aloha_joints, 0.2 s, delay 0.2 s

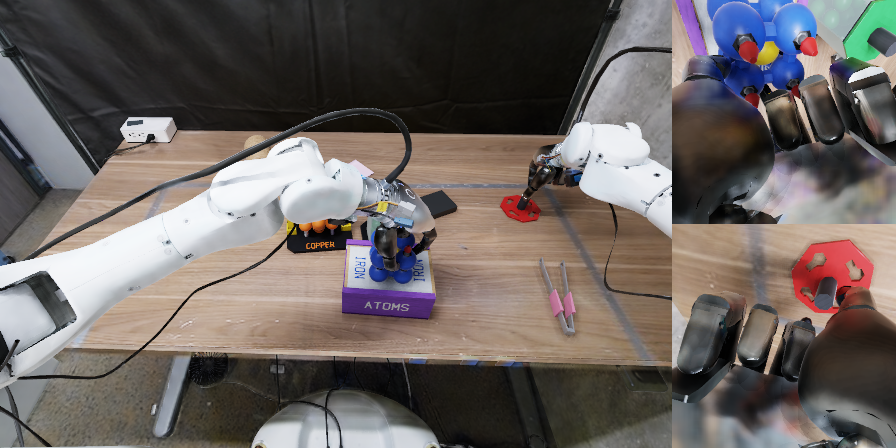R joints -19 -49 -42 -77 -35 -25 37, 670 -430 61, 0 1 -100, -84 55 1, 38, tips -24 -136 242, -22 -187 243, -3 -138 146, 20 -138 142, 36 -148 131. L joints 22 37 58 -121 48 -4 -46, 412 -88 137, 2 0 -100, 67 -74 2, 35, tips -31 145 230, -32 190 231, -6 148 137, 11 154 131, 27 162 117. Camera 30 23 631, 68 1 -73, 1 -100 -1
[0.376, 0.643, 1.013, -2.114, 0.846, -0.076, -0.807, 0.36, -0.031, 0.145, 0.230, -0.032, 0.190, 0.231, -0.006, 0.148, 0.137, 0.011, 0.154, 0.131, 0.027, 0.162, 0.117, -0.340, -0.853, -0.736, -1.351, -0.618, -0.440, 0.644, 0.40, -0.024, -0.136, 0.242, -0.022, -0.187, 0.243, -0.003, -0.138, 0.146, 0.020, -0.138, 0.142, 0.036, -0.148, 0.131]

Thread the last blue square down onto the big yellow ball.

[0.379, 0.646, 1.012, -2.113, 0.847, -0.079, -0.804, 0.52, -0.033, 0.139, 0.231, -0.033, 0.194, 0.232, -0.006, 0.148, 0.137, 0.011, 0.154, 0.130, 0.027, 0.162, 0.117, -0.340, -0.853, -0.736, -1.351, -0.618, -0.440, 0.644, 0.43, -0.024, -0.137, 0.241, -0.022, -0.187, 0.242, -0.003, -0.138, 0.146, 0.020, -0.138, 0.142, 0.036, -0.148, 0.131]
